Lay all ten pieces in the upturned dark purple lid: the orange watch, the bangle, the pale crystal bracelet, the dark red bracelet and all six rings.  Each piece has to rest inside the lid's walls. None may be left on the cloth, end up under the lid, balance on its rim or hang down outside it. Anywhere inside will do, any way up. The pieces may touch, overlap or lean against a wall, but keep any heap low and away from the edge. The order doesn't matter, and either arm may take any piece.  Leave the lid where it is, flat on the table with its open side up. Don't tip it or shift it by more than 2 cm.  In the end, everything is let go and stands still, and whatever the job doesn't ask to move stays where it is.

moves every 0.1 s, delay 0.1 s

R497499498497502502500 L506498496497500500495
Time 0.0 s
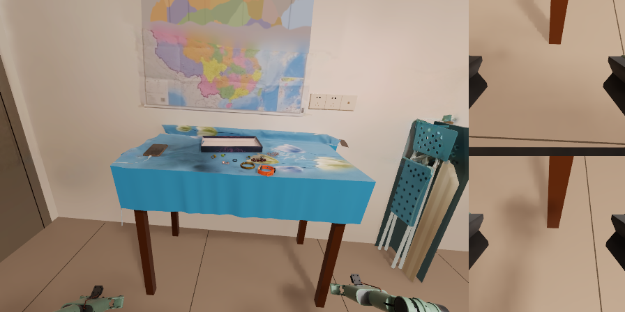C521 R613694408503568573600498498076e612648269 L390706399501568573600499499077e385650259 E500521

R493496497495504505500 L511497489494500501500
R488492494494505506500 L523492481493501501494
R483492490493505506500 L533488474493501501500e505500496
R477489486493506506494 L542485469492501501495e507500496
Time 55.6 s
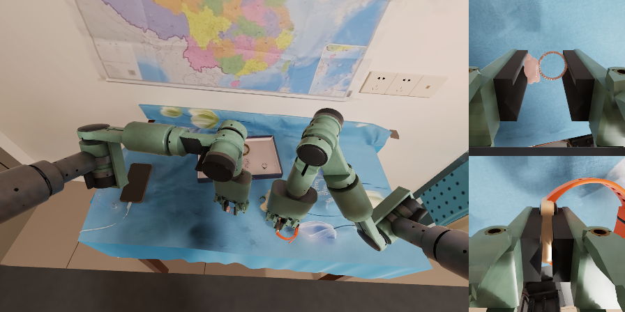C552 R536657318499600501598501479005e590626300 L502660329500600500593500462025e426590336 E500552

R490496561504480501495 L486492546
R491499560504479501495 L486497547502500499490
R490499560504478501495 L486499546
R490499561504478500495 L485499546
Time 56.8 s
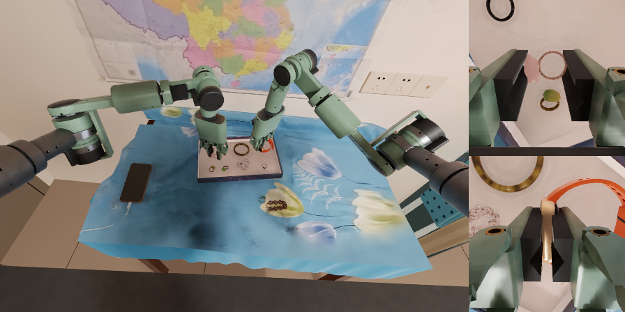C552 R527661388493599516578496562005e592600328 L488665379503600506593499464025e415583343 E500552

R500514501 L500509500
R499507499500500500517 L500504500501501500514
R499502500500500500517 L500502500501501500514
R500501500500500500514e495504495 L500501500500500500512
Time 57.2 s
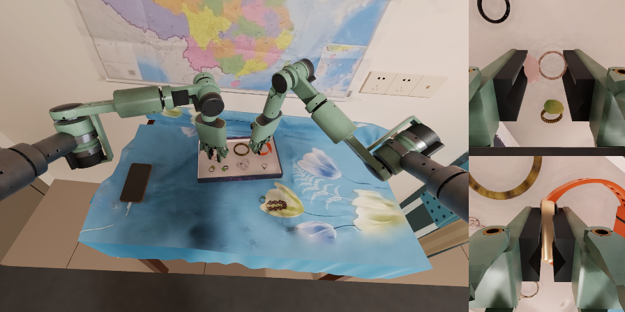C552 R527666389492598516578496563012e590602327 L488668379503600506593499463029e415585343 E500552

Re495504495
hold
hold
hold
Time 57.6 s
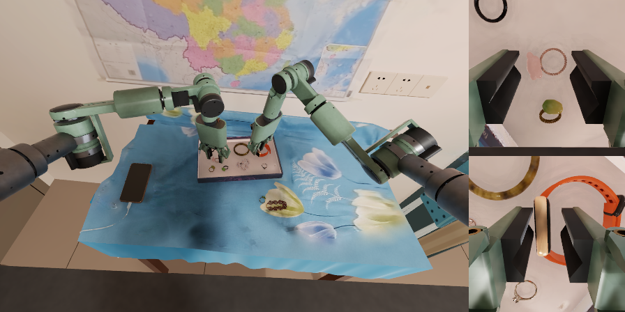C552 R527667389492598516578496563020e589603326 L488668379503600506593499463037e415585343 E500552

hold
hold
R500493499 L500495500
R500486499 L500490500
R501479489499498499500 L496483498
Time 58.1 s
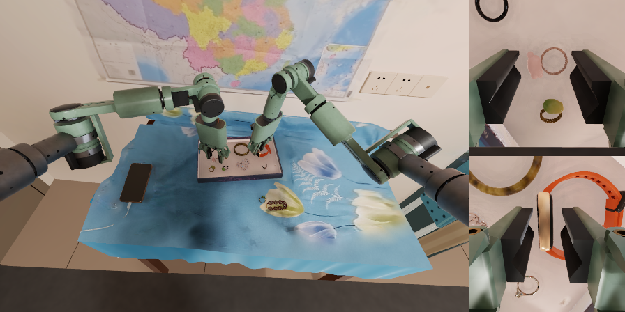C552 R527665388493599515577496563020e589604325 L488667379503600506593499463037e414584343 E500552

R502474479498497498500 L494475496
R504484461497497498506e496514487 L482476487499500500500
R505495447497497498506e497526477 L471480478498500501500
R505502440496496498508 L464490475
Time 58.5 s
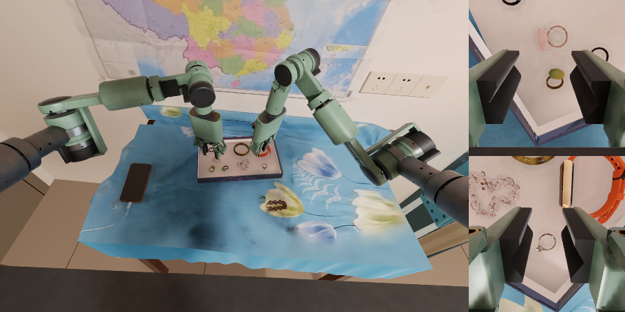C552 R528657372495599511574496567024e589606323 L481657374503600505593499463037e407583344 E500552

R506501440496496498505 L462497472498500501500
R506501444496496497506 L464500474e467516491
R505501448496496497505 L469500478498500501500e472515490
R504503458497496498506e494515481 L476502481
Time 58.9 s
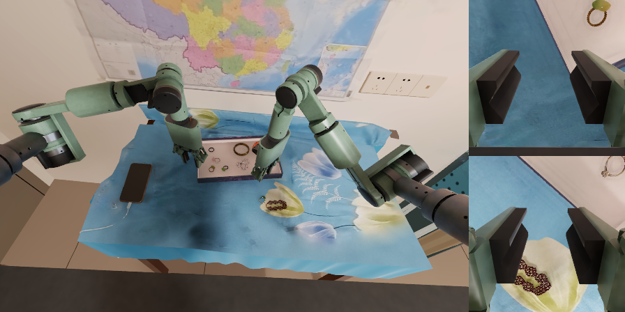C552 R529657351498600506571497571029e588614316 L468656364502600502593499462037e394586343 E500552

R503505467497496498505e495513483 L480501485499500501500
R501508481497497498505 L486500490498500501500
R500510493497497499500 L491500494
R500505498 L496500497
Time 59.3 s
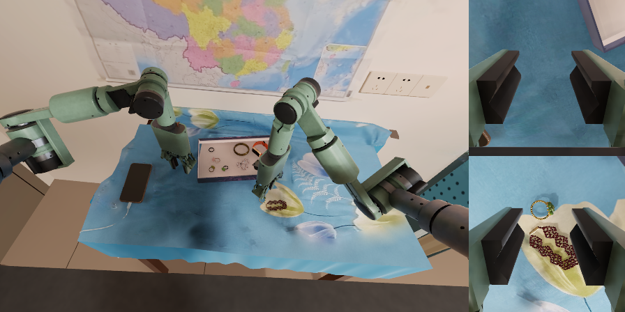C552 R530660339500600501566499575034e587619310 L460656359500600500593500463037e387589341 E500552

hold
hold
hold
R500507498500495499500
R499514497500490499500
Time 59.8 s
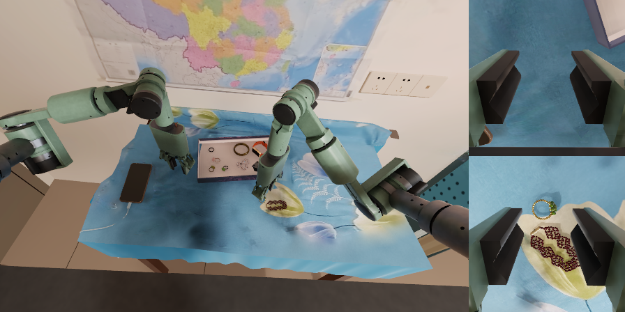C552 R530661339500600500565499576034e587619310 L460656358500600500593500463037e387589341 E500552

R499518498500493500500
R500520499
R501517500
R501513500
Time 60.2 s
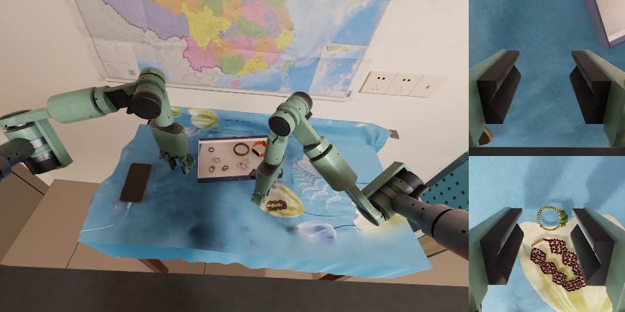C552 R529668337500600500558500581034e589621308 L460656358500600500593500463037e387589341 E500552

R500509500
R500505500
R500502500500499500473
R500500500500499500473
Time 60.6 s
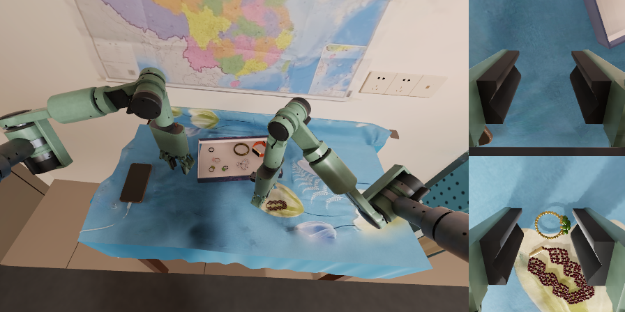C552 R529671337500600500558500582031e590622307 L460656358500600500593500463037e387589341 E500552

R501499501501500500482
R501500501500500499490
R501499501500500499491
R500500501500500500491
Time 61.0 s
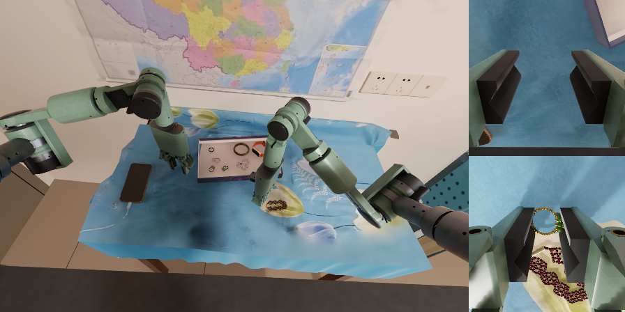C552 R529671337500600500557500582018e589622307 L460656358500600500593500463037e387589341 E500552

hold
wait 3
R500493500
R500486501
R498476511501497500490
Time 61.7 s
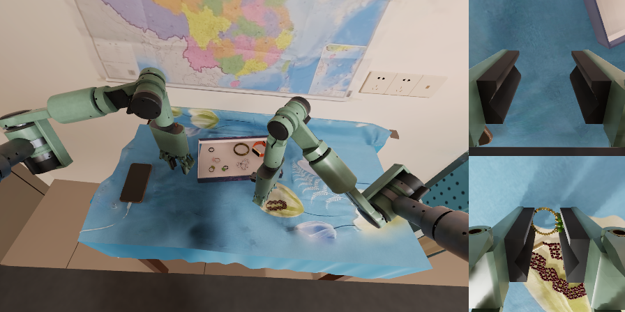C552 R530670337501600499557500582017e589620309 L460656358500600500593500463037e387589341 E500552

R497468522501495500490
R494475541500490501490
R491486556500485501490
R491497558501484500490
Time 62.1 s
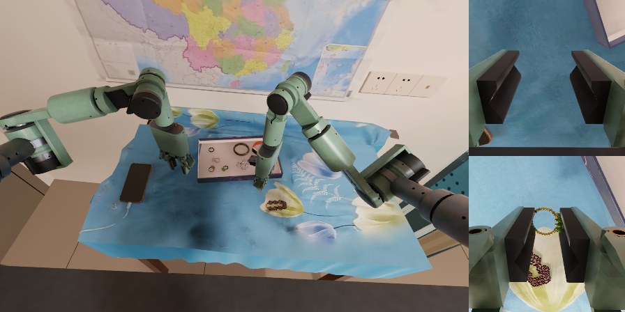C552 R528660350501600500546500589017e587613317 L460656358500600500593500463037e387589341 E500552

R492506555501484500490
R495516538501489501490e490489506
R497523523500494501490e491501496
R497519509
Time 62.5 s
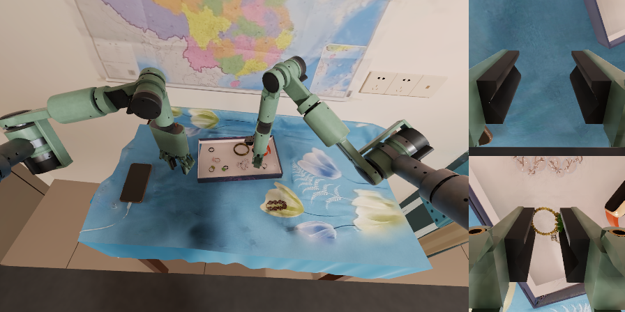C552 R527664371500600502527498596017e585603325 L460656358500600500593500463037e387589341 E500552

R499512502
R499506500500500500515
R499502499500500500515
R499501500500499500513
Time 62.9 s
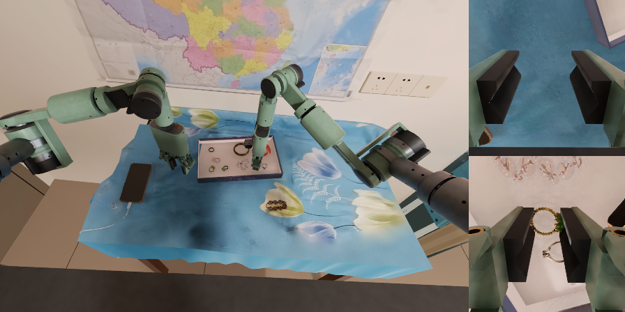C552 R526669372500600502526499596023e584604323 L460656358500600500593500463037e387589341 E500552

R500500500500500500505e496502496
Re496502496
hold
hold
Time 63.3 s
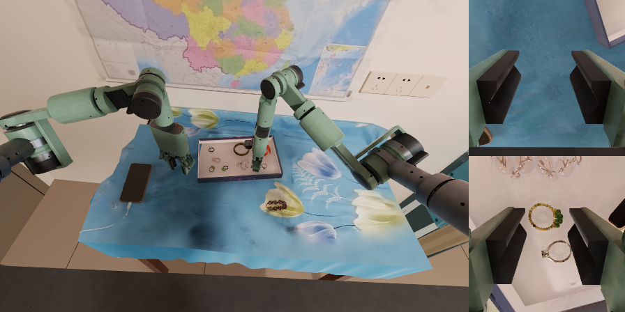C552 R527669372500600501526499596030e583605323 L460656358500600500593500463037e387589341 E500552

hold
hold
R500493500
R500485499
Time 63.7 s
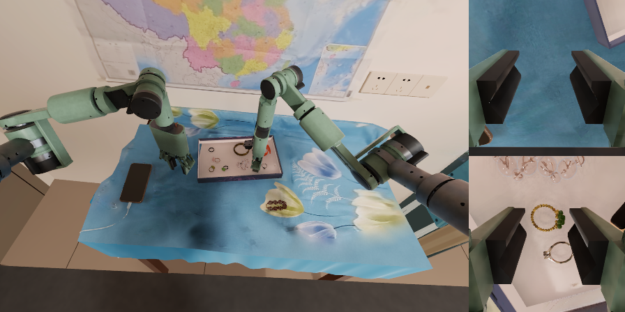C552 R527669372500600501526499596031e583605323 L460656358500600500593500463037e387589341 E500552

R504475488500497500500
R509467479500494500500
R517480461500492500507
R524495445500490500507e517533474
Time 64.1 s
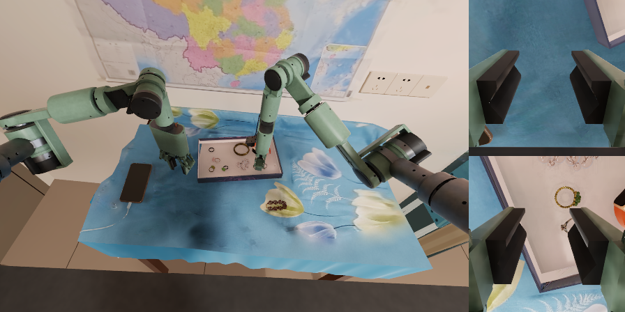C552 R529657362500600502518498598032e586608321 L459656358500600500593500463037e387589341 E500552

R526502442499489499509e517535470
R524502445499490500506
R519503455500490500508
R516504464500490499506
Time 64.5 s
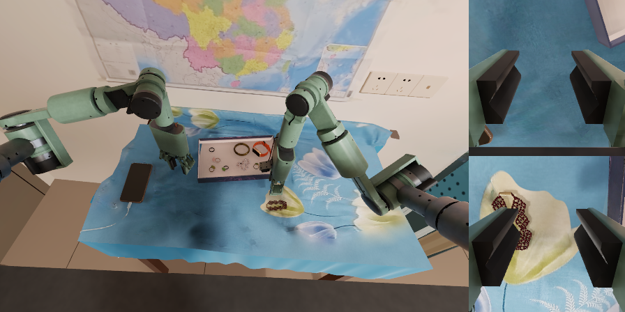C552 R537658340500600501504499600040e592618312 L460656358500600500593500463037e387589341 E500552

R509508481499491500507
R503512494499492500505
R501507499500496500500
hold
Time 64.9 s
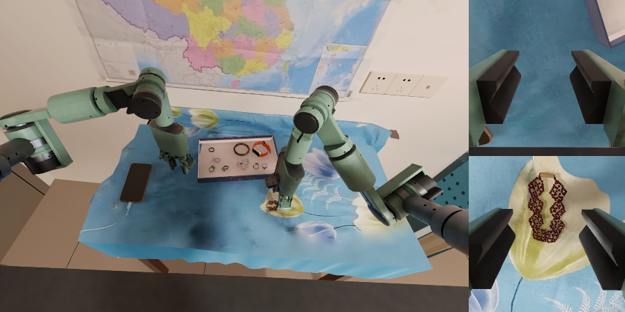C552 R540661333500600501490499600046e596622308 L460656358500600500593500463037e387589341 E500552

hold
hold
R502506500
R503513500500502500500
R503517500
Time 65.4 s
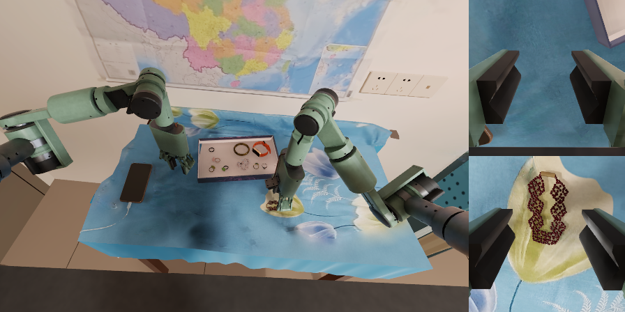C552 R541664333500600501491499600046e598623307 L460656358500600500593500463037e387589341 E500552

R502519500
R501516500
R500512500
R500507500
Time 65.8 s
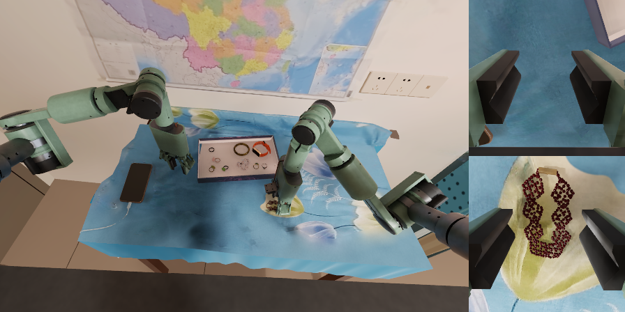C552 R541670333500600501492499600046e600625304 L460656358500600500593500463037e387589341 E500552

R500504500
R500502500500500500460
R501501500500500500460
R500500500500500500466
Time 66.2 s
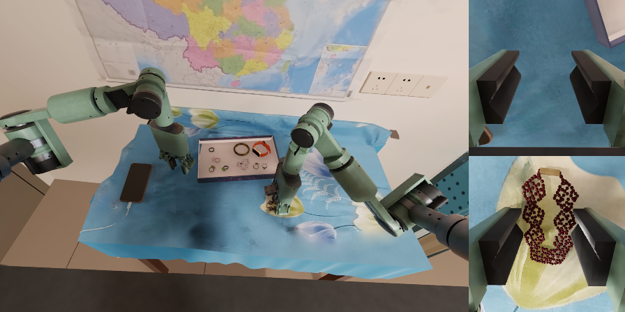C552 R541671332500600500491500600023e600626303 L460656358500600500593500463037e387589341 E500552

R501500501500501499478
R501497499500500500478
R500500499500500500479
R500495499
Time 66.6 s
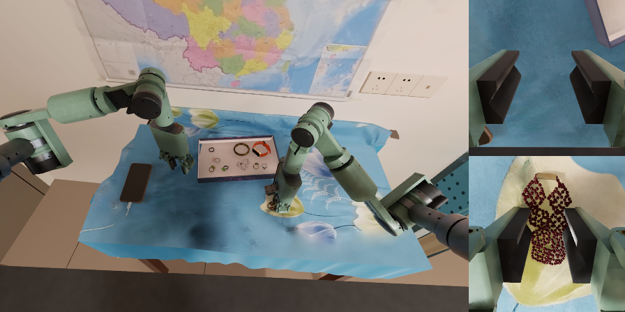C552 R541671332500600500492500600023e600626304 L460656358500600500593500463037e387589341 E500552

R500489500
R500480501
R500473501
R499478500
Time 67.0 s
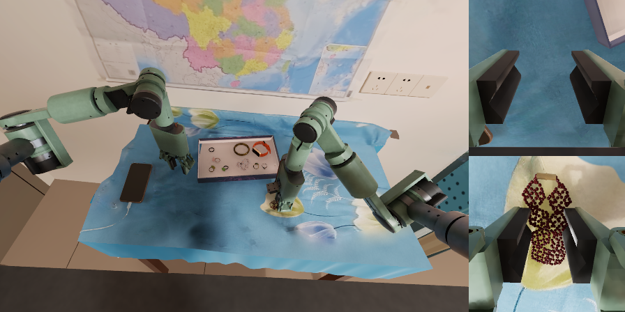C552 R543666332501600500492501600023e599624305 L460656358500600500593500463037e387589341 E500552

R499485500
R500492500
R499498501
R500500500
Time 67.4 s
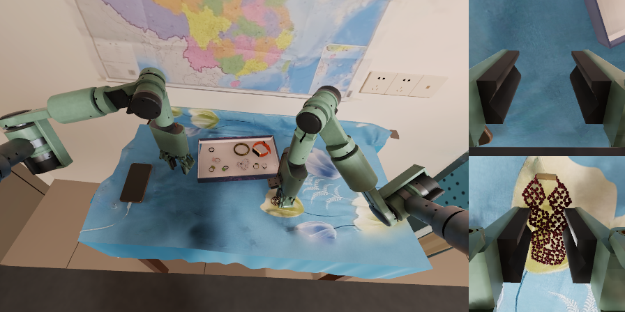C552 R542660332501600500492500600023e597622308 L460656358500600500593500463037e387589341 E500552

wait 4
R499492501
R497484503501500501490
R485482517504500503490
R474483531506500504490
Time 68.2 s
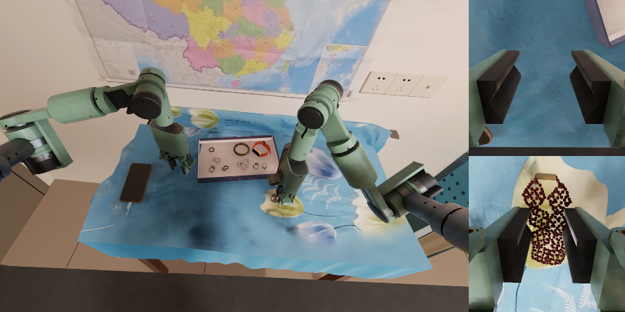C552 R541656334500600501492499600022e595620310 L460656358500600500593500463037e387589341 E500552

R464489542506500505490
R458495548507500506490
R457497550508500506490
R457498550508500506490
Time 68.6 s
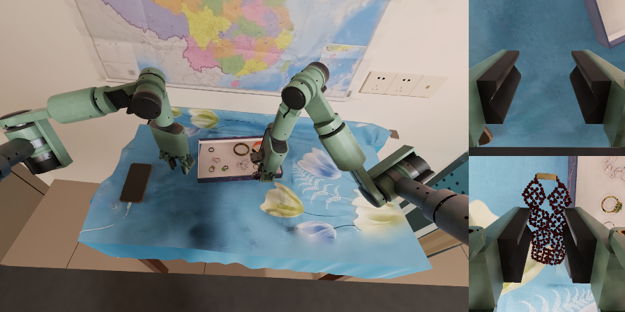C552 R525652353492599512493488599022e589613317 L460656358500600500593500463037e387589341 E500552

R457499549507500506490
R457499549507500506490
R459504547507500505490e475487501
R460508545507500505490e474488499
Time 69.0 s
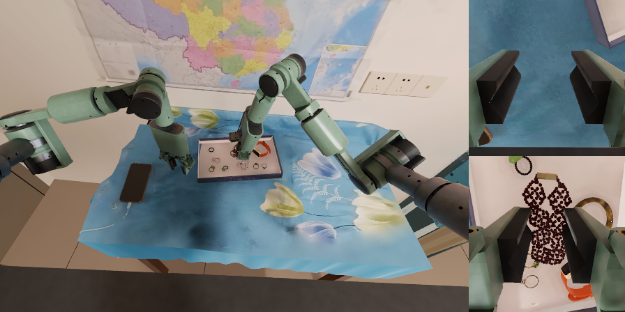C552 R508652376484596523495476597022e581607321 L460656358500600500593500463037e387589341 E500552

R470517532505500504490
R481524521503500502490
R491521510
R498515502
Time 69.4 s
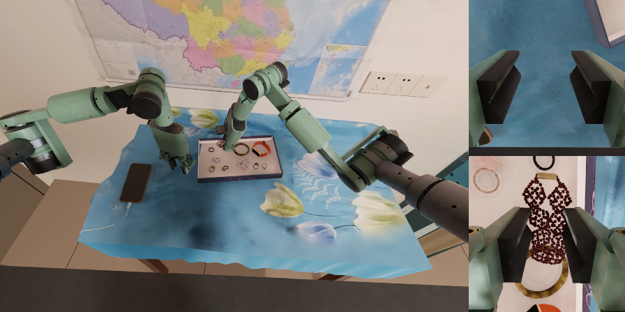C552 R497660389479593530496469595022e574604320 L460656358500600500593500463037e387589341 E500552

R500508500500500500520
R500503499500500500520
R500501500500500500518
R500500500500500500506
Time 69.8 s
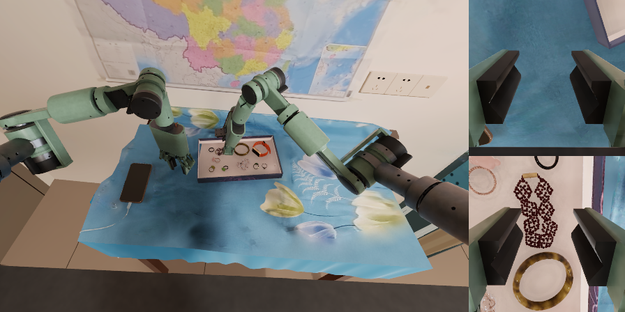C552 R496662390479593530496469595040e573605319 L460656358500600500593500463037e387589341 E500552

hold
hold
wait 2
R501493500498500499500
R501485499497500498500
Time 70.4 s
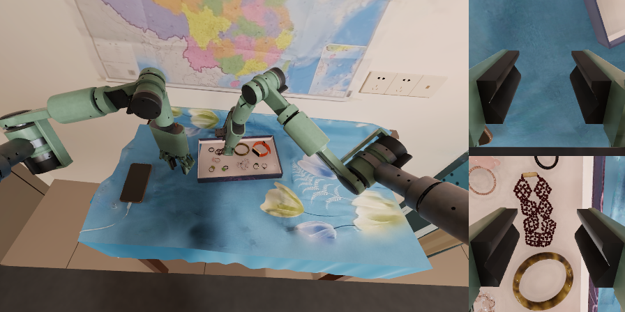C552 R497663389480594529496470595040e574604320 L460656358500600500593500463037e387589341 E500552

R514479492496500497500
R527477484495500496500
R542487477495500496500
R553498471495500496500
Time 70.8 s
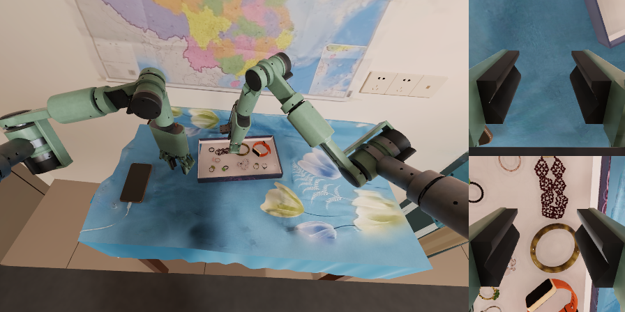C552 R504654383484596523494476597040e576603322 L460656358500600500593500463037e387589341 E500552

R557503469495500496500e530526489
R556502468494500496500e528524487
R556501468494501496500
R557501469495500495500
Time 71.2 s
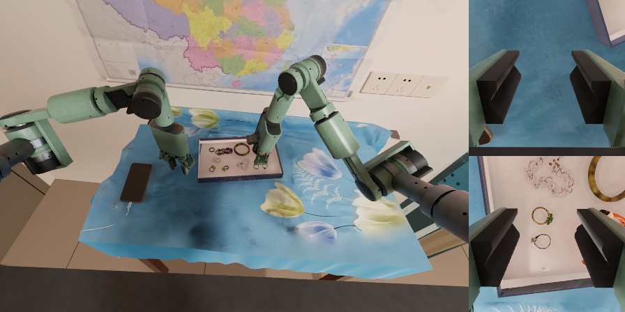C552 R527654369490598515493484599040e588612318 L460656358500600500593500463037e387589341 E500552

R554501470495500495500
R551501471494501496500
R542501476495500497500
R535501481495500496500
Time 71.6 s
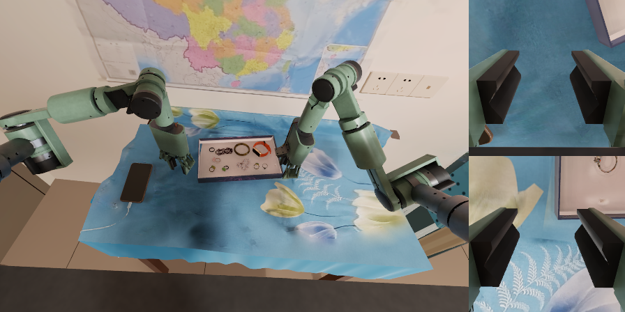C552 R549654355496600507493493599040e601617315 L460656358500600500593500463037e387589341 E500552

R524500487496500496500
R515500492496500497500
R507500496
hold
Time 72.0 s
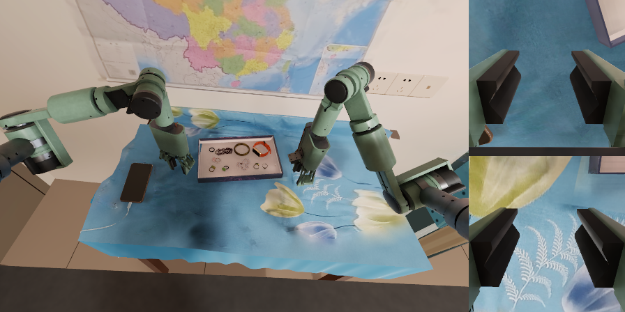C552 R558655350500600500492500600040e605618314 L460656358500600500593500463037e387589341 E500552

hold
hold
hold
hold
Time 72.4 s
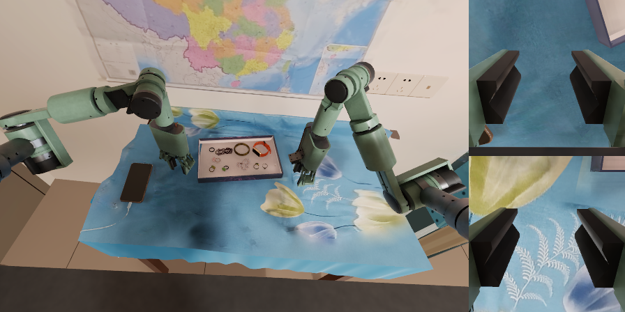C552 R558655349500600500492500600040e606618314 L460656358500600500593500463037e387589341 E500552

hold
hold
hold
hold
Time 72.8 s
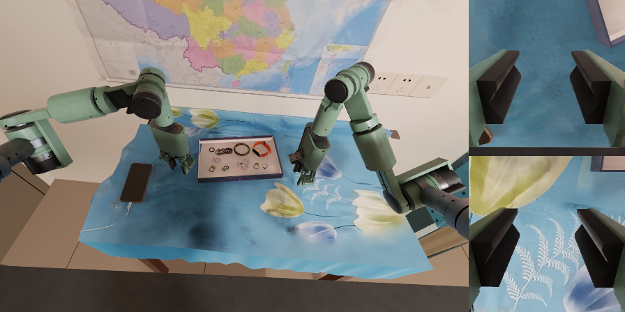C552 R558655349500600500492500600040e606618314 L460656358500600500593500463037e387589341 E500552

hold
hold
hold
hold
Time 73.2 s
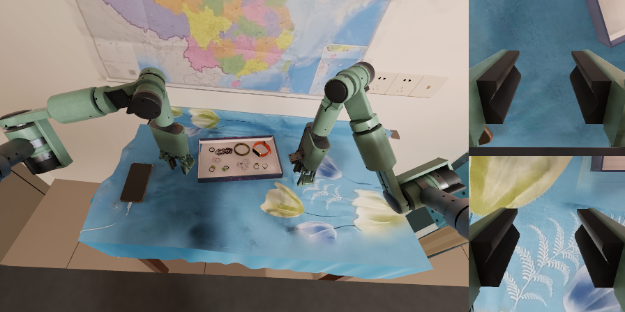C552 R558655349500600500492500600040e606618314 L460656358500600500593500463037e387589341 E500552

done
